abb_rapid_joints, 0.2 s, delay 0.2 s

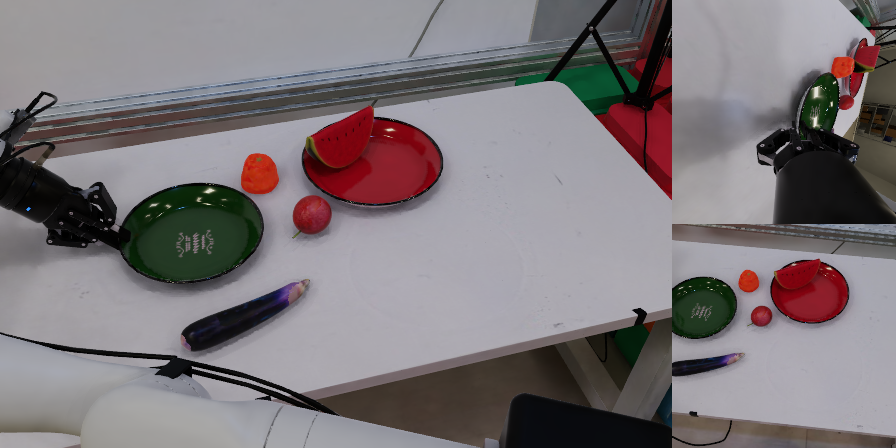R joints -124 -1 -29 -70 -53 -100 14, 399 416 31, 27 -63 -73, 29 -67 68, 18. Camera -278 -113 813, 70 19 -69, 26 -97 0
MoveAbsJ [-124.2,-1.3,-29.1,-70.0,-53.4,-99.7,13.7], vmax, fine, tool0;
g_MoveTo 17.7;

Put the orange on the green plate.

MoveAbsJ [-122.5,-8.7,-27.6,-64.3,-53.3,-105.5,13.1], vmax, fine, tool0;
g_MoveTo 71.6;
